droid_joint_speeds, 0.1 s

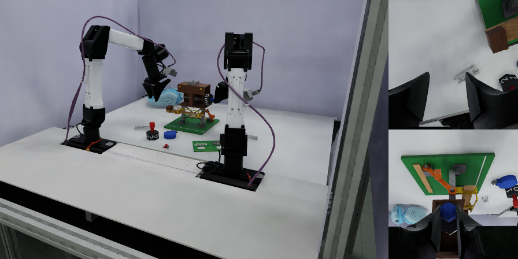R joints 19 115 103 -72 -13 112, 372 -99 138, 1 25 -97, -100 3 0, 20. L joints -16 96 81 -55 1 10, 336 213 127, 31 -11 -94, -42 -91 -4, 52. Camera -878 -591 513, 84 41 -36, 44 -90 0

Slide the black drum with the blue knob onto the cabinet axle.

[-0.01, -0.01, -0.01, 0.01, 0.00, -0.01, 0.96, 0.00, 0.00, 0.00, 0.00, 0.00, 0.00, 0.45]
